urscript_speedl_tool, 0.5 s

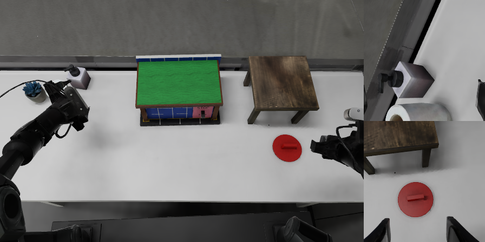R 359 567 206, 9 80 59, 99 0 -15, 44. L -325 690 402, 12 56 82, 40 73 -55, 95. Camera 849, 0 91 42, 100 0 0

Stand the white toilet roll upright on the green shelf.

speedl(in_tool([0.000, 0.000, 0.000, 0.00, 0.00, 0.00]), a=5) # right
rq_move(136) # right
speedl(in_tool([-0.079, -0.014, -0.020, 0.06, 0.04, -0.69]), a=5) # left
rq_move(1) # left
